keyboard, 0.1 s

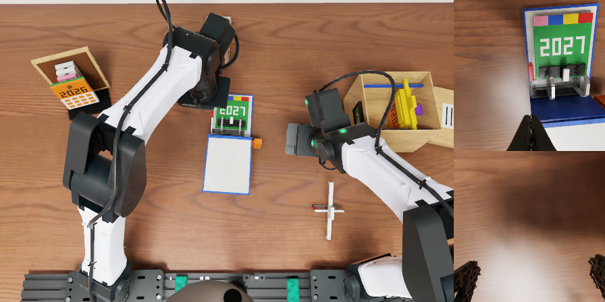R 199 818 319, 1 92 39, 100 2 -7, 93. L -42 761 381, 6 99 9, 99 -5 -14, 0. Camera 883, 0 94 34, 100 0 0

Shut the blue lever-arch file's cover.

R> x1 L> a4 f1 s7 i2 e3 l2
